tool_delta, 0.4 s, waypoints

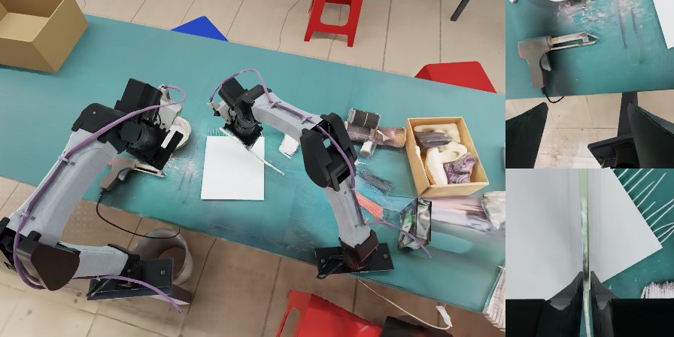R -25 840 512, -20 97 16, 64 1 76, 7. L -270 676 390, -2 90 43, 86 24 -45, 79. Camera 902, -1 89 46, 100 1 0

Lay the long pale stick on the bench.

R482628468506507480493 L479603522517514564493
